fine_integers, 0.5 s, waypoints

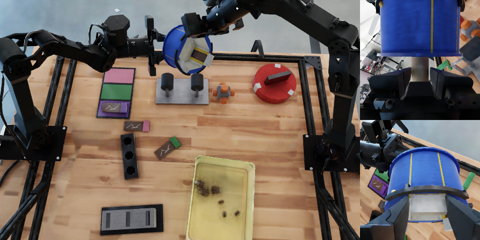R 263 -36 266, 21 49 -85, 48 -81 -35, 37. L 298 40 166, 24 -96 -16, -59 -1 -81, 30. Camera -232 -10 863, 37 3 -93, 4 -100 -1
26320,-3609,26636,-25847,-5928,-4483,3735,29807,4023,16580,9279,-20283,18557,2992

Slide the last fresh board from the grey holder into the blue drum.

26297,-3603,26604,-25846,-5927,-4486,5186,29742,3964,16582,9264,-20283,18554,0
